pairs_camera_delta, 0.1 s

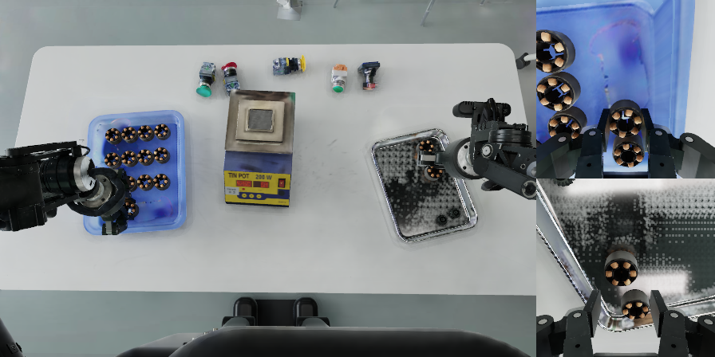R 362 -36 840, 4 0 100, -100 -7 4, 49. L -303 67 858, 3 28 96, 0 96 -28, 34. Camera 859, -3 -28 -96

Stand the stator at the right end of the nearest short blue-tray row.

R: position x=+3 y=+1 z=+1 rotation rx=+0.0 ry=+0.5 rz=+0.0 grip=+1 | L: position x=+0 y=+1 z=+1 rotation rx=-0.2 ry=+0.0 rz=-0.2 grip=-11
